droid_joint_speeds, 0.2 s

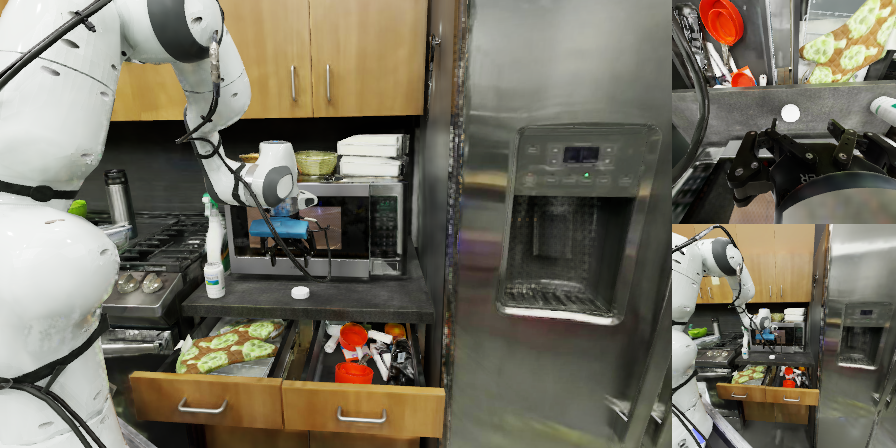R joints 1 22 11 -124 -2 157 -11, 602 130 109, 17 9 -98, -40 92 1, 87. Camera -137 -482 498, 81 51 -27, 52 -85 -2

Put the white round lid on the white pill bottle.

[0.00, 0.22, -0.01, 0.15, -0.04, 0.06, -0.04, 0.00]
